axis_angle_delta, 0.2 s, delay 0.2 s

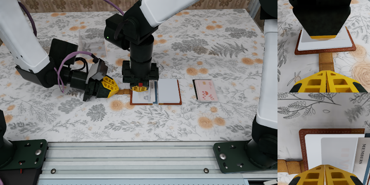R 215 -24 17, 5 5 -100, -2 -100 -6, 0. L 215 54 13, -3 -93 -37, -100 5 -4, 0. Camera -161 -33 457, 63 2 -77, 0 -100 -2

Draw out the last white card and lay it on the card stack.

right position: -0.9 -2.3 -0.6; rotation: -0.75 0.63 0.19 4.0
left position: -0.6 0.5 -1.0; rotation: 0.62 0.75 0.25 4.1
